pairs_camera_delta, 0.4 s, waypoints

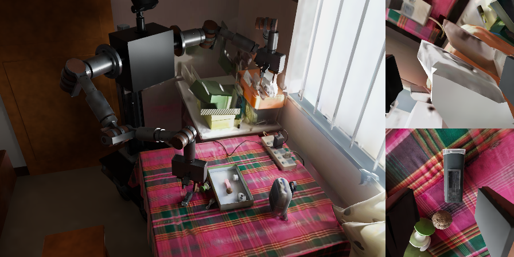R -15 254 1452, -1 84 54, -94 -19 29, 44. L 400 -270 1763, 2 82 58, -69 -41 60, 72. Camera 1117, 0 -83 -56

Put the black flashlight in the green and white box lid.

R: position x=-10 y=+46 z=+29 rotation rx=+0.4 ry=+0.3 rz=+0.5 grip=-2 | L: position x=+0 y=+0 z=+0
